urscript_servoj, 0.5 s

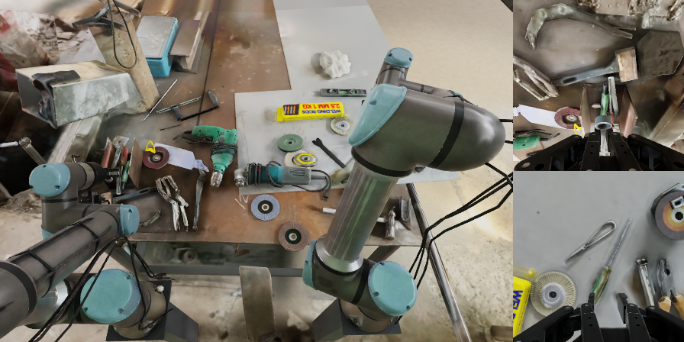R joints 67 -69 100 -121 -90 -131, 594 -442 101, 0 0 -100, -95 -31 0, 35. L joints 88 -105 153 -173 -88 -3, 397 459 143, 59 2 -80, -3 100 0, 11. Camera -160 -17 969, 55 0 -83, -2 -100 -1
servoj([1.1627, -1.1997, 1.7485, -2.1195, -1.5692, -2.2902]) # right
rq_move(152) # right
servoj([1.5361, -1.8393, 2.6623, -3.0254, -1.5356, -0.0481]) # left
rq_move(223) # left

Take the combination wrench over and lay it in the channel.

servoj([1.0428, -1.1342, 1.7266, -2.1634, -1.5692, -1.9876]) # right
rq_move(151) # right
rq_move(255) # left
